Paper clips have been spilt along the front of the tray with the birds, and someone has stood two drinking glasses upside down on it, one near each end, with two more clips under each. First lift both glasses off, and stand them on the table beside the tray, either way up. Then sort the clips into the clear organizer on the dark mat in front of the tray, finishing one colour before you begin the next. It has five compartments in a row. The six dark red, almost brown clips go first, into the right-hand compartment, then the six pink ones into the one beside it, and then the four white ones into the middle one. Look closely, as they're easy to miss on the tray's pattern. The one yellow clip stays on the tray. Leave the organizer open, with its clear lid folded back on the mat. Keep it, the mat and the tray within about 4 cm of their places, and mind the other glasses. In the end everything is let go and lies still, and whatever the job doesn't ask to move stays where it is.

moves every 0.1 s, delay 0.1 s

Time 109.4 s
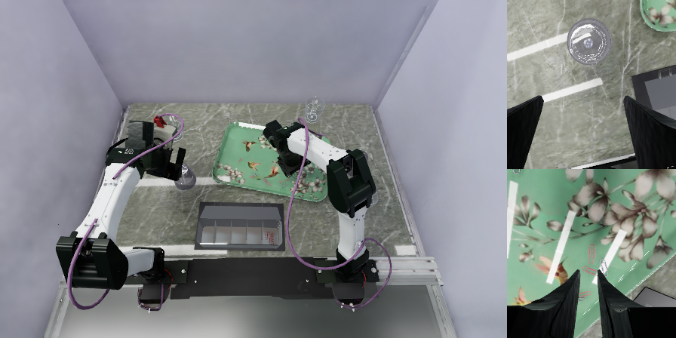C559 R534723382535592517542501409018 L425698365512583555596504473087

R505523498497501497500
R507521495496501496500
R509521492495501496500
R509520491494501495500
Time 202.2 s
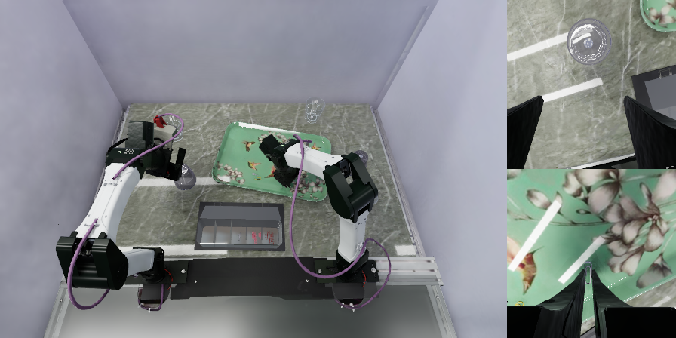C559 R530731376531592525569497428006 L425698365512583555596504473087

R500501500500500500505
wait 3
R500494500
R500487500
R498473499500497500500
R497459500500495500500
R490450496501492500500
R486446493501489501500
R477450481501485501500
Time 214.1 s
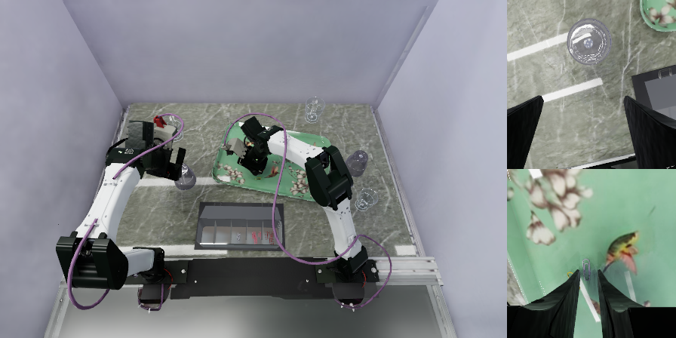C559 R496730383464593511526498597018 L425698365512583555596504473087

R496507498499497502500
R496507498499497502500
R496506498499497502500
R495505500500497502500
R494504500500497502500
R495504500500497502500
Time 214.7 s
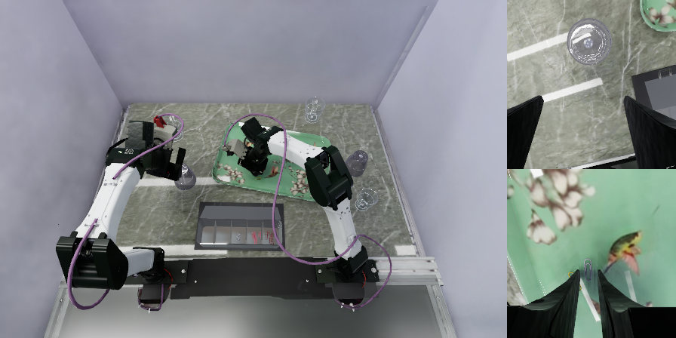C559 R496731383464593511525499597018 L425698365512583555596504473087

R496504500
R498505499
R499505499
R500505499
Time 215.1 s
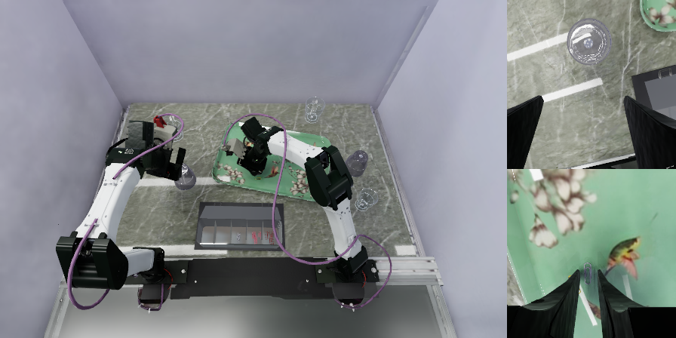C559 R495731383462592510523499597018 L425698365512583555596504473087

R501504499
R501504499
R501504499
R501504499
R501504499
R501504499
R500503499
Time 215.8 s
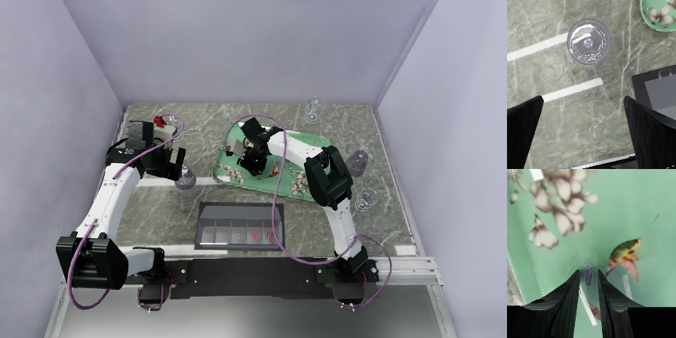C559 R495731383462592510523499597018 L425698365512583555596504473087

hold
hold
R500501500500500499488
R500501500500500499488
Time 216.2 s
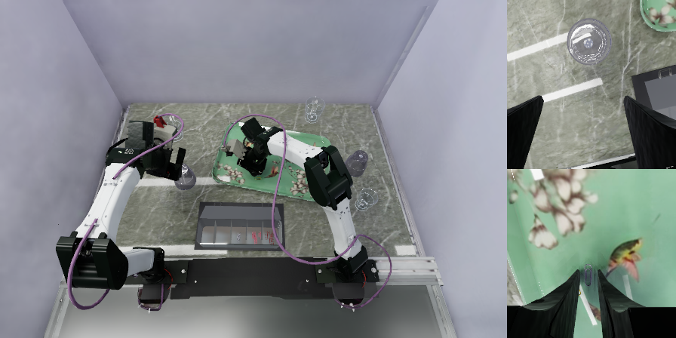C559 R495731383462592510523499597016 L425698365512583555596504473087

R501501499500500499492
hold
hold
hold
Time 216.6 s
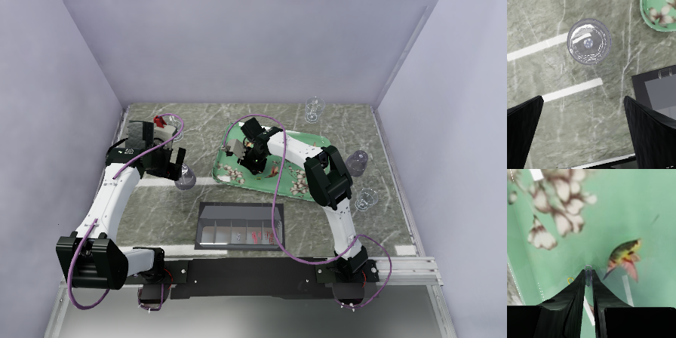C559 R494731383462592510523499597006 L425698365512583555596504473087

R501501499499501499505
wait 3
R501494499
R501488499
R501475499499504500500
R500462499500508500500
R498455498502513501500
R496451495503516502500
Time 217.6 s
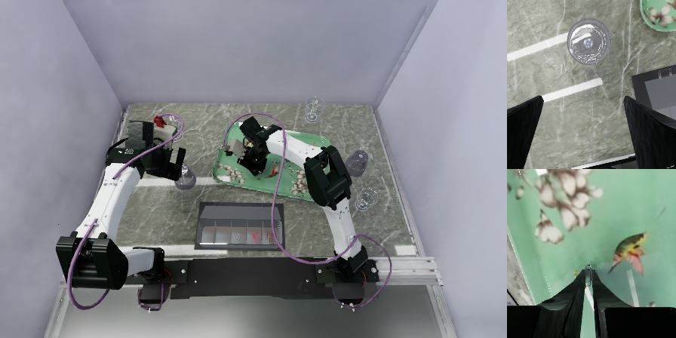C559 R495729381465593508526501597006 L425698365512583555596504473087

R495453487504520503500
R494450482506524504500
R492451472507533504500
R491457464507541504500
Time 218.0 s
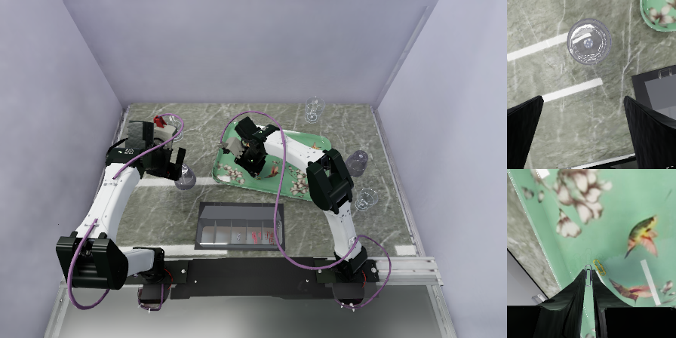C559 R493723375470595512541502591006 L425698365512583555596504473087

R489463458507550504500
R488466457508556505500
R490467457509561505500
R492467457509563505500
